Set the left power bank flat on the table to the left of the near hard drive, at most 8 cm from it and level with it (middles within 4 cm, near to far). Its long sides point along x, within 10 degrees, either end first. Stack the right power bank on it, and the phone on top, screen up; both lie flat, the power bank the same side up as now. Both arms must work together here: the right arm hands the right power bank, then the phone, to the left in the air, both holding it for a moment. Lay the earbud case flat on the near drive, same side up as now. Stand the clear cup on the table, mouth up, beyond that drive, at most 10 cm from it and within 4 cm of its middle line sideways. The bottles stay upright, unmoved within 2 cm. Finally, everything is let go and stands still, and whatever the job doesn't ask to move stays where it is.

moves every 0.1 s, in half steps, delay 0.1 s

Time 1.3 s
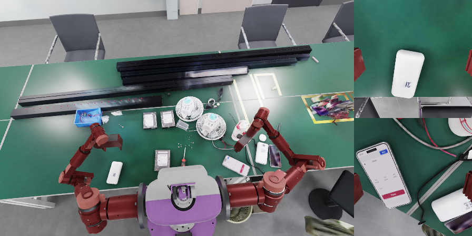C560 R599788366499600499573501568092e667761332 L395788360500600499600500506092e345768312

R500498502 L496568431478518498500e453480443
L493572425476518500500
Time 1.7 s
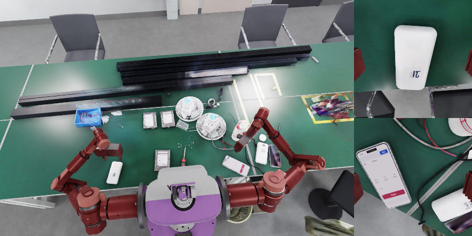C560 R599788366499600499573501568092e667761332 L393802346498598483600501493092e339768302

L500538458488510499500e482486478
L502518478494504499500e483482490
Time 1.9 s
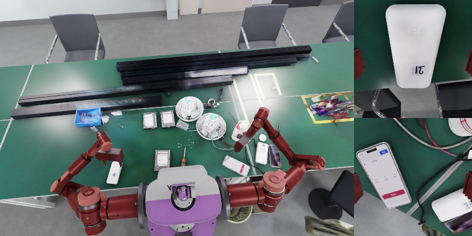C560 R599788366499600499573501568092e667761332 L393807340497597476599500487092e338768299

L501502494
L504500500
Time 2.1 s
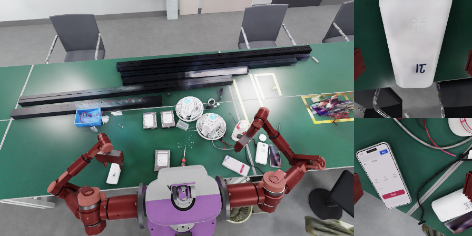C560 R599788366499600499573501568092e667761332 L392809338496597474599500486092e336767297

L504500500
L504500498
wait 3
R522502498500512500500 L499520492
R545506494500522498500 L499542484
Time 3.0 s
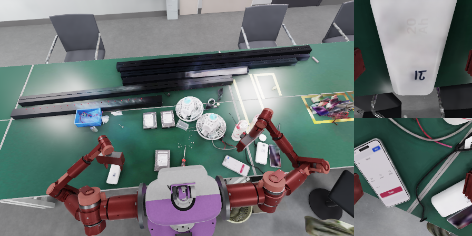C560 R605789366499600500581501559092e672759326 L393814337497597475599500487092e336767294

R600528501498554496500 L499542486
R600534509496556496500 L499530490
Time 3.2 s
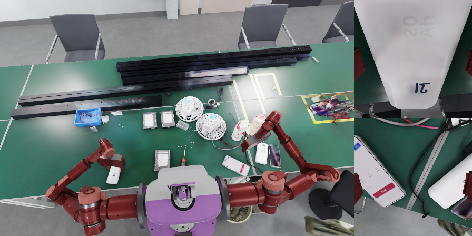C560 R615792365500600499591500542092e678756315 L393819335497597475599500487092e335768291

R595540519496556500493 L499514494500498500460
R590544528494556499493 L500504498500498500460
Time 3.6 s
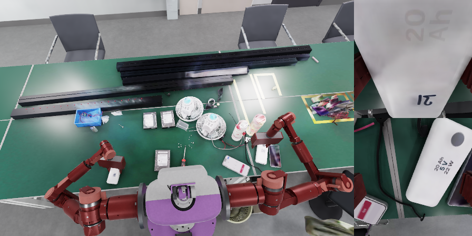C560 R635800370501600496600499500086e684752303 L392822334497597475599500487071e335769289

R559538532496542504500 L500502498500500500460
R542528522496528502500
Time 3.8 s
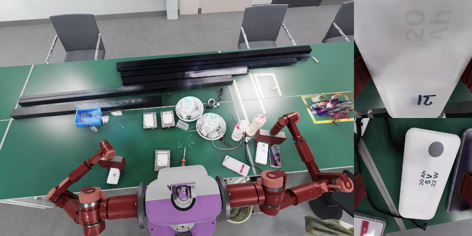C560 R643805375498600494598501481086e684752302 L392822334497597475599500487071e336770288

R521514512498514500500
R506504503
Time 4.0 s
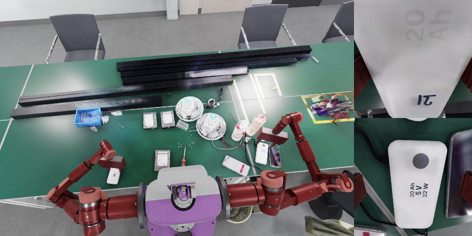C560 R647808377498600493596500473086e684752301 L392822334497597475599500487071e336770288

hold
hold
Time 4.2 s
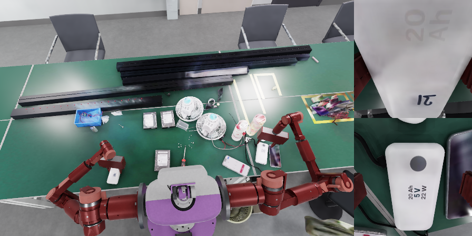C560 R647808377498600493596500471086e684752301 L392822334497597476599500487071e336770288

hold
R499518488498498500500 L502476504500498500490
R500536476500496500500 L501454508500496500490
R502546482 L532442525500490500490
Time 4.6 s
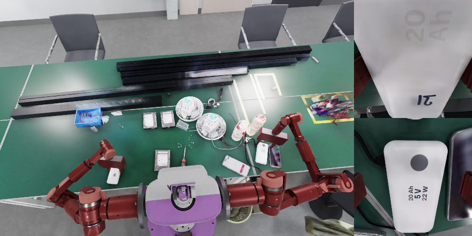C560 R647811375498600493596500472086e684752300 L393820334497597475599500488071e336770290

R501552490 L563438540500486500490
R499542494 L590462546500490500490
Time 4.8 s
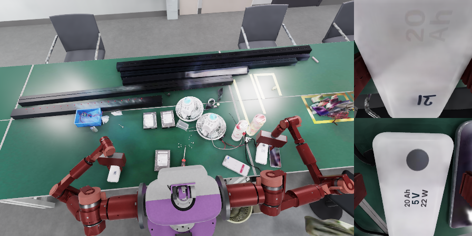C560 R647816374498600493596500473086e685751297 L397813337498597474600500493071e340771297

R500530496 L608486546500490500490e561506598
R500514498498500500460 L616496545500490498490e564498592
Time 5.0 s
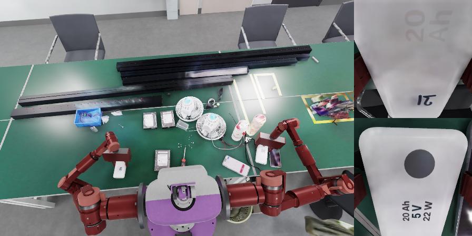C560 R647820373498600493596500473086e685751296 L407810342499597474600500498071e346773307

R500504498498500500460 L612496546502490498490
R500500500500500500460 L610500544502490500490
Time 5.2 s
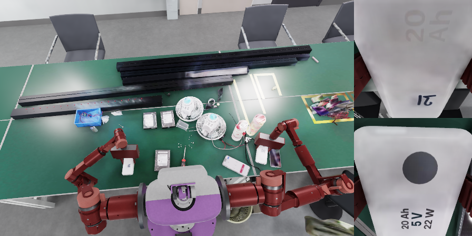C560 R647821373498600492596500473073e685752296 L420810347501597474600500502071e353773317

R500500500500500500460 L607506542500490500490
R500500500500500500460 L568522526e541496536
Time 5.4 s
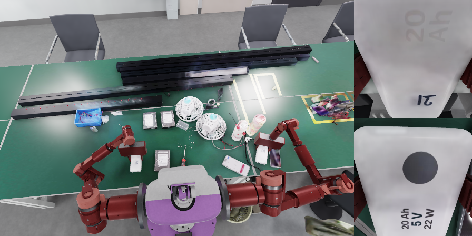C560 R647821373498600492596500473074e685752296 L431810352502597475600500506071e361774324

L529540511e509498509
L508526505
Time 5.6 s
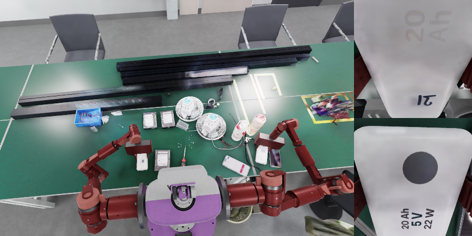C560 R647821373498600492596500473074e685752296 L438813354503597475600499508071e366774327

L502506500
hold
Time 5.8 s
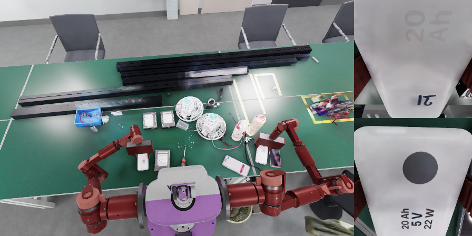C560 R647821373498600492596500473074e685752296 L438816355503597475600500509071e366774327

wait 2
R500476496 L500518500
R501450492 L500536500
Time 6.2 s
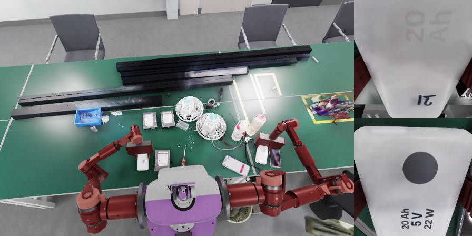C560 R647820372498600492596500473074e685752296 L438816355502597475600500508071e366774327

R482422482500504500490 L498532500
R460404472500508500490 L500524500
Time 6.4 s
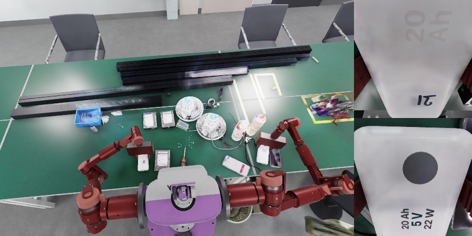C560 R646814371498600492596500472074e685750296 L438820355502597475600500508071e365775326

R423434463502516500490 L500512500500498500522
R395470458502524500490 L500502500500498500522
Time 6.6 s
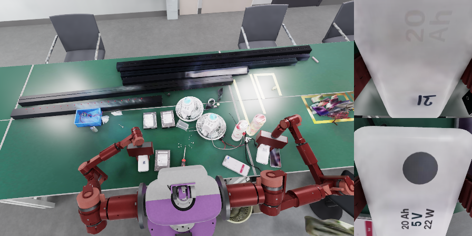C560 R640805368498600492594500467074e685750298 L438822355502597475600500508074e365776325

R383484459500524502490 L500500500500500500514
R381488461500524502490
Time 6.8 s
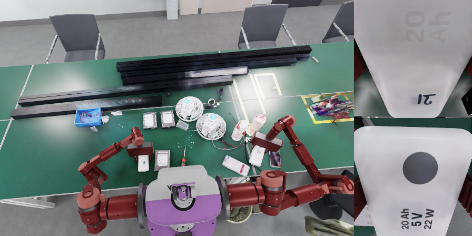C560 R629802363497600492591499458074e684752301 L438822355502597475600500508091e365776325

R374490470500524500490 L499476506
R373490482500524500490 L499454512
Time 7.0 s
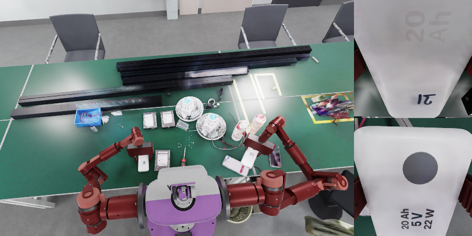C560 R616801359496600492586499448074e679758308 L438821355502597475600500509091e365775325

R372492494502524500490 L514432523506516501500
R369494504502524502490 L527416533514530501500
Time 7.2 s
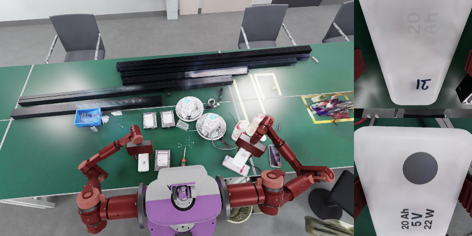C560 R602800357496600493580499440074e671765318 L438816356502597475600500506091e367773328

R368494512500524502490 L541430532520542498500
R372494518500524500490e396522607 L554452527522552496500
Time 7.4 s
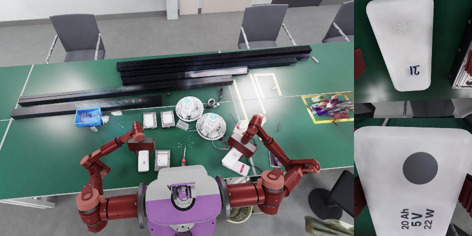C560 R589799358495600494573499432074e661770330 L442807360499598481600499493091e370769334

R373496525502524500490e397508597 L556464525520554496500
R373496527502524500490 L554468523521554494500e523464534
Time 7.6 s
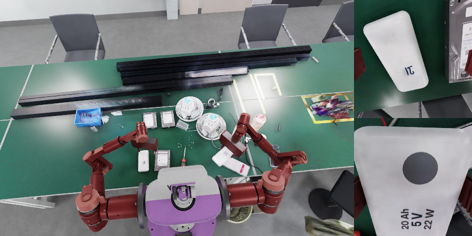C560 R575799360495600495566499425074e649773341 L447802362497599489596500473091e374765339

R373496529500524502490 L554468521521554490500e516470526
R373496529500522502490 L554468523519552488500
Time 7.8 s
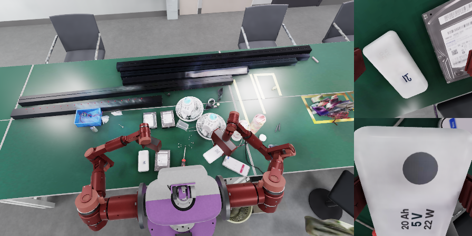C560 R561799363495600496558499418074e637774350 L453799365499600497588499453091e376762343

R373496529500524500490 L556470521517552486500
R375496529500524500490 L556470521517554486500
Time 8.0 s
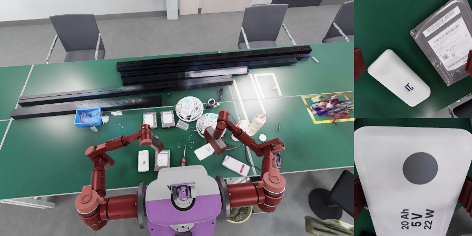C560 R548798367494600496550499413074e624775356 L459796367505600504577499436091e378760344

R373496531500524500490 L556470521516554483500
R375496531500526500490 L554470521514552481500
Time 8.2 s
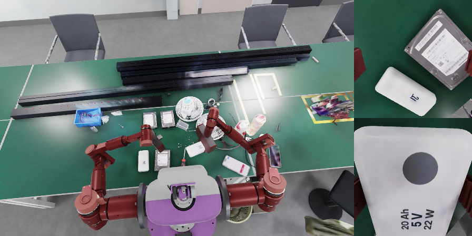C560 R535798370494600497541499409074e612774360 L465793369512599508561500421091e378758346

R377496529500524500490 L554470519510550481500
R377496527500524500490 L554470519508550481500e512508501
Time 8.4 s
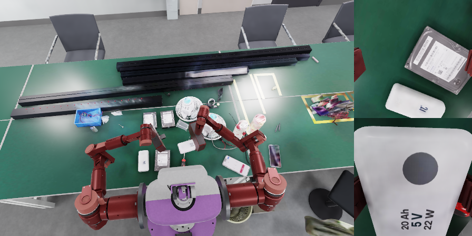C560 R522798374494600497531499405074e600772363 L471789371521597510543500410091e378758346

R403496523500520502490e400500493 L543476516505540484500e512510499
R430498516500514502490e419510481 L531482511503528488500
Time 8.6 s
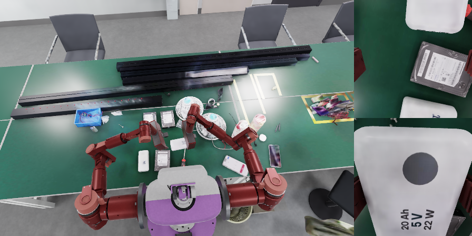C560 R509797377494600498523500403074e589771364 L477786373529595509526501404091e379758346

R463498505 L516492505501514494500
R490498501
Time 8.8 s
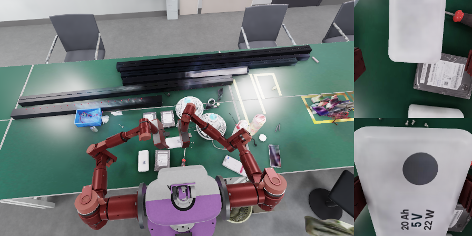C560 R503797378493600498518500402074e582772363 L479785374533594506518500402091e380758347

hold
hold
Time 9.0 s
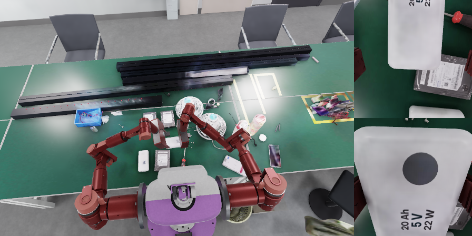C560 R503797378493600498518500402074e581771363 L480785374533594506517500401091e380758347

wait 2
L506522501500504496500
L514546501501510494500
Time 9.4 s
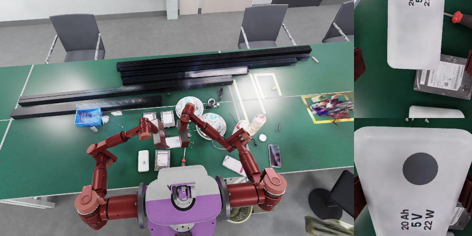C560 R503797378493600498518499402074e581771363 L480785374535594506516500401091e380759346

L516556501500506498500
L518556502
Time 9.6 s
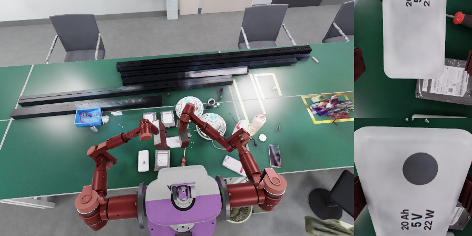C560 R503797378493600498518499402074e581771363 L482790375536593505513500401091e380762344

L516542501
L512530501
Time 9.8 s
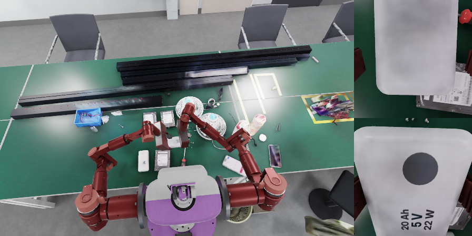C560 R503797378493600498518499402074e581771363 L483796375536593505513500401091e380764343

L506514501500502500460
L500504498500502500460
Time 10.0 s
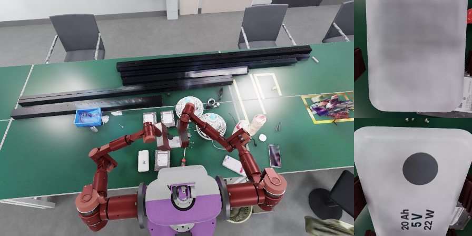C560 R503797378493600498518499402074e581771363 L484798375536593505513500401082e381765343

L500500500500500500460
L500500500500500500460
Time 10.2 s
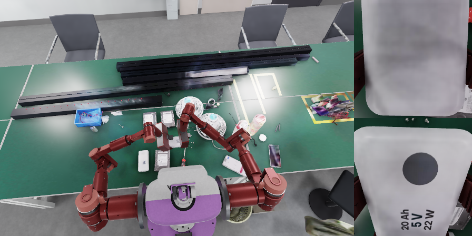C560 R503797378493600498518499402074e581771363 L485799375536593505512500401073e381765342

L500500500500500500460
hold
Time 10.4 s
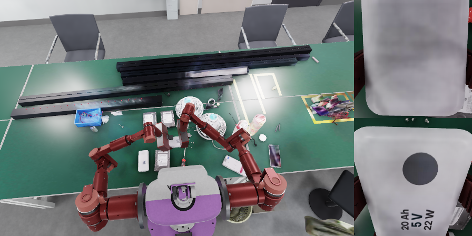C560 R503797378493600498518499402074e581771363 L485799375536593505512500401073e381765342

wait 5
R500500500500498500519
R500500500500500500519
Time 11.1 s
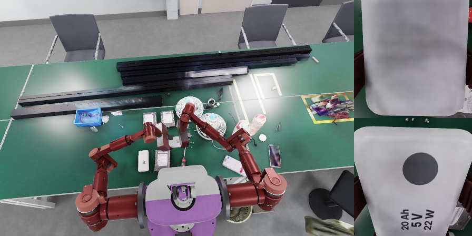C560 R503797378493600498518500402077e581771363 L484799375536593505512500401073e381765342

R500500500500500500511
hold
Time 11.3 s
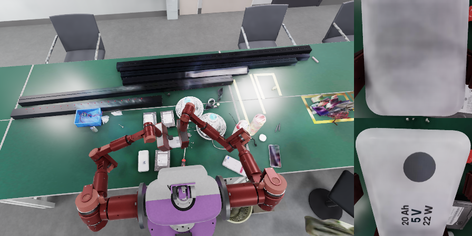C560 R503797378493600498518500402092e581771363 L484800375535593504513499401073e381765342

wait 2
R502476500
R506454501
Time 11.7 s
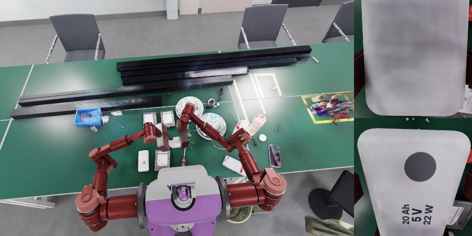C560 R503796378493600498518500402092e580771363 L484800375535593504513499401073e381766342

R529450491500478502500
R552454481500458502500e524498504
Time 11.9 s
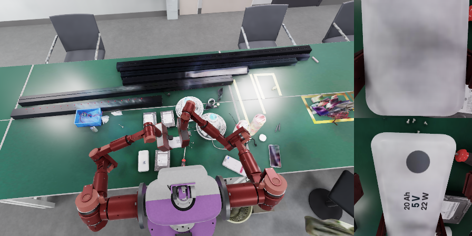C560 R504791378493600498522500403092e580769364 L484800375535593504513499401073e381766342

R564480476500450504500e544514498 L486500495500514500490
R567506474497446506500 L473500491500526500490
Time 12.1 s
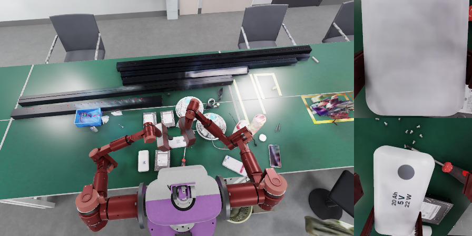C560 R510787376492600497539500408092e584769365 L484800374536593503510499400073e381765342

R571516472498444504500 L453500488498540500490
R573518475498446502500 L439500484500554500490
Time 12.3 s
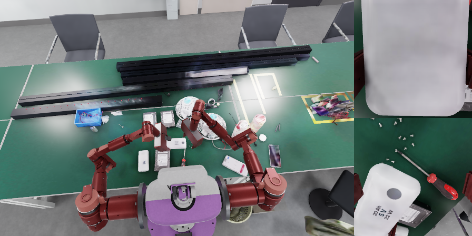C560 R517787373491599494559500419092e591771364 L480800373536593498497499400073e378765341

R571518474496446502500 L433502484500558500490
R571516474496446504500 L431502486500558502490
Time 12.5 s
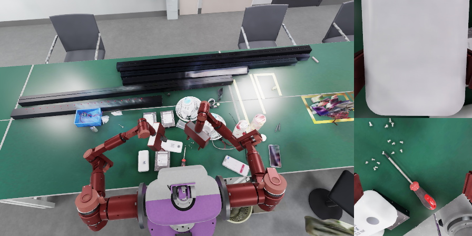C560 R525789370491599491575500434092e599772363 L473800371535593490474500403073e374763341

R571516474496446502500 L433504484500556502490
R573518475496446502500e577490495 L435504484500558502490
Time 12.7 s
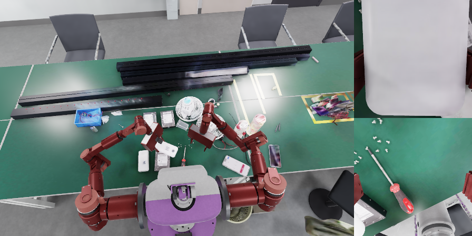C560 R533791367493599487587500451092e606773362 L466800370531593483453499412073e370761340

R569518472494446501500e577486495 L435508484500558502490
R573518473494444499500 L435510484500558500490
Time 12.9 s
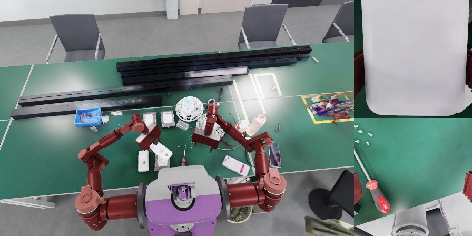C560 R540793363495599484596500471092e614772361 L458801368526594476434499425073e368760340

R572518476496444500500 L435514484500558500490
R572518476496446500500 L435516486500558502490
